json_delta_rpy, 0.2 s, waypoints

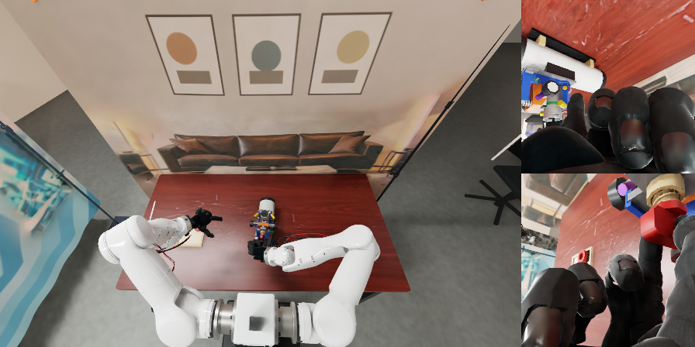R 383 -3 183, 87 -23 -44, -13 -96 24, 9, tips -46 -145 166, -20 -158 154, -30 -151 102, -14 -149 95, -2 -130 70. L 411 255 246, -14 -40 -91, 94 -34 0, 73, tips -57 112 204, -35 196 198, -1 133 118, 2 131 100, 14 126 83. Camera -71 -30 1282, 63 4 -77, 4 -100 -2

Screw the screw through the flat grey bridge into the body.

{"right": {"position": {"x": -0.9, "y": -1.0, "z": -1.8}, "rotation": {"roll": 9.6, "pitch": 0.0, "yaw": 0.0}, "grip": 0.01, "thumb": {"thumb_x": -0.2, "thumb_y": -0.1, "thumb_z": 0.0}, "index": {"index_x": -0.2, "index_y": -0.3, "index_z": 0.3}, "little": {"little_x": -0.1, "little_y": 0.0, "little_z": -0.3}}, "left": {"position": {"x": -0.2, "y": -0.2, "z": -0.2}, "rotation": {"roll": 0.0, "pitch": -0.1, "yaw": -0.1}, "grip": 0.81, "thumb": {"thumb_x": 0.8, "thumb_y": 0.4, "thumb_z": 0.1}, "index": {"index_x": 0.5, "index_y": -0.5, "index_z": 0.0}, "ring": {"ring_x": -0.1, "ring_y": 0.0, "ring_z": -0.2}, "little": {"little_x": 0.1, "little_y": -0.1, "little_z": 0.2}}}
